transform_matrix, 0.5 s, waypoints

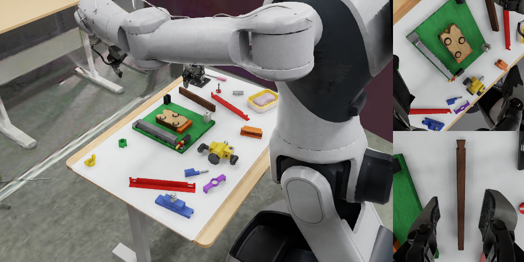R 516 -197 74, 26 -5 -96, -17 -98 0, 49. L 568 54 266, 0 -51 -86, -52 -73 44, 108. Camera -219 846 883, 43 -64 -64, -83 -56 0
right matrix: 0.949 -0.174 0.263 0.516 -0.168 -0.985 -0.046 -0.197 0.267 -0.001 -0.964 0.074; gripper: 0.049
left matrix: 0.852 -0.523 -0.004 0.568 -0.451 -0.732 -0.510 0.054 0.264 0.437 -0.860 0.266; gripper: 0.108

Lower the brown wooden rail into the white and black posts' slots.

right matrix: 0.952 -0.174 0.250 0.478 -0.168 -0.985 -0.046 -0.190 0.255 0.002 -0.967 0.035; gripper: 0.037
left matrix: 0.853 -0.523 -0.004 0.568 -0.451 -0.732 -0.510 0.054 0.264 0.436 -0.860 0.266; gripper: 0.109
